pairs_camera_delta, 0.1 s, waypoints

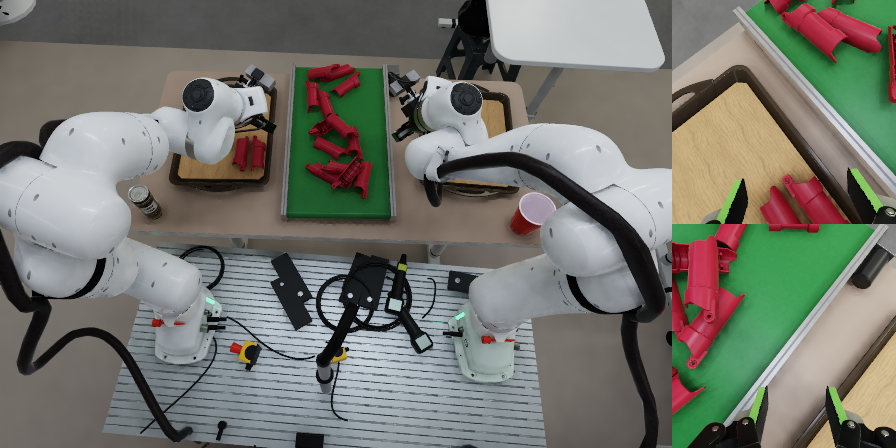R 197 -269 1183, -19 -4 98, 79 -59 13, 57. L -222 -296 1190, 16 -7 98, 84 53 -10, 88. Camera 1085, 1 -42 -91

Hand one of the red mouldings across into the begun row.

R: position x=-110 y=-14 z=-6 rotation rx=-10.5 ry=-2.2 rz=-2.3 grip=-1
